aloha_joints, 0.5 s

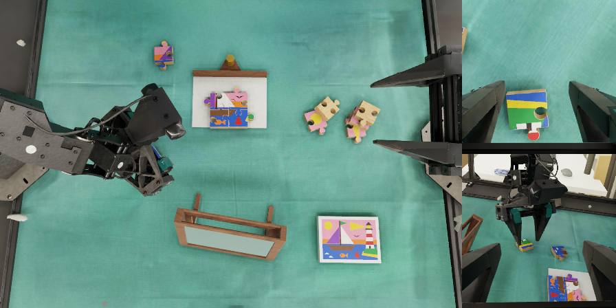R joints 1 -53 71 0 -15 -10, -3 -177 269, -2 100 -5, 99 3 16, 65. L joints -10 -4 47 28 32 -66, -8 142 50, 19 -33 -92, -83 -55 2, 49. Camera -133 8 664, 19 1 -98, 1 -100 0
[-0.166, -0.075, 0.827, 0.484, 0.561, -1.150, 0.77, 0.020, -0.931, 1.239, 0.003, -0.260, -0.167, 1.00]

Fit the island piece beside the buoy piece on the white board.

[-0.250, -0.116, 0.890, 0.546, 0.610, -1.339, 0.77, 0.020, -0.931, 1.239, 0.003, -0.260, -0.167, 1.00]
